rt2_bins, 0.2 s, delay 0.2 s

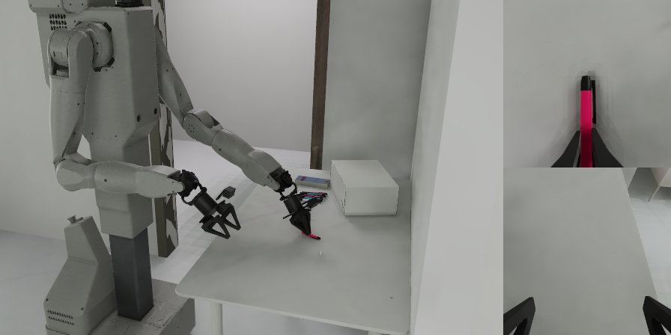R 597 -289 149, 79 -8 -61, 0 -99 12, 89. L 763 40 14, 57 -21 -80, -35 -94 0, 9. Base. Camera 1138 -1573 869, -33 88 -34, 94 35 0

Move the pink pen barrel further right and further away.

0 128 128 128 128 128 128 3 128 129 127 128 128 129 255 128 128 128
